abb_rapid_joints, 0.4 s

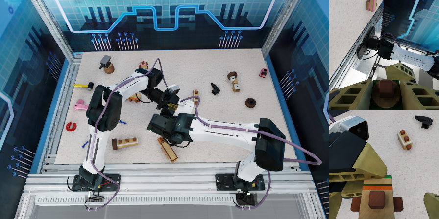R joints 68 91 70 -52 50 84, 240 -49 174, 77 -11 -63, -31 -93 -21, 93. L joints -32 128 100 -67 79 -9, 273 -50 161, -53 -83 -19, 11 -29 95, 30. Camera -165 -2 933, 49 1 -87, -1 -100 -2
T_ROB_R: MoveAbsJ [67.7,91.5,69.6,-51.9,50.0,84.2], vmax, fine, tool0;
T_ROB_R: g_MoveTo 93.0;
T_ROB_L: MoveAbsJ [-31.6,127.7,99.6,-66.8,79.1,-8.7], vmax, fine, tool0;
T_ROB_L: g_MoveTo 30.3;

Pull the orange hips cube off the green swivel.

T_ROB_R: MoveAbsJ [66.8,91.4,67.2,-46.5,48.5,82.2], vmax, fine, tool0;
T_ROB_L: MoveAbsJ [-31.7,127.0,99.2,-66.3,79.7,-9.0], vmax, fine, tool0;
T_ROB_L: g_MoveTo 17.9;
